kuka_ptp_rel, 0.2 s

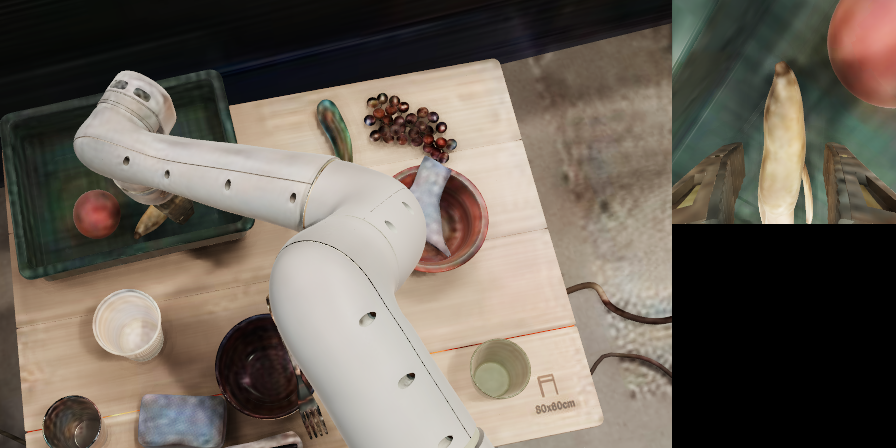R joints 22 67 42 45 -39 79 -74, 723 147 28, 0 0 -100, 80 60 0, 59. Camera 166 27 1331, 34 -8 -94, -24 -97 0

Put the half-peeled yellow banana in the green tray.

GRIP(60.3)
